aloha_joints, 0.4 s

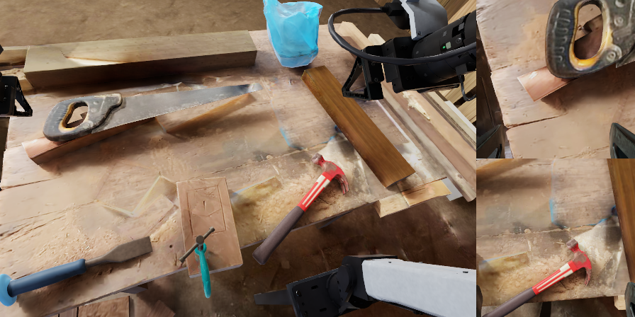R joints -12 77 99 -85 -5 -11, 274 -322 320, 46 0 -89, 1 -100 0, 98. L joints 2 110 103 -64 5 10, 438 282 182, 32 -7 -94, -15 -99 2, 73. Camera 53 1 567, 46 -24 -85, -26 -96 13
[0.035, 1.915, 1.797, -1.122, 0.085, 0.173, 0.74, -0.204, 1.348, 1.723, -1.481, -0.094, -0.193, 1.00]

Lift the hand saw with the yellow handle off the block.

[0.003, 2.143, 2.022, -1.136, 0.084, 0.204, 0.69, -0.204, 1.348, 1.723, -1.481, -0.094, -0.193, 1.00]
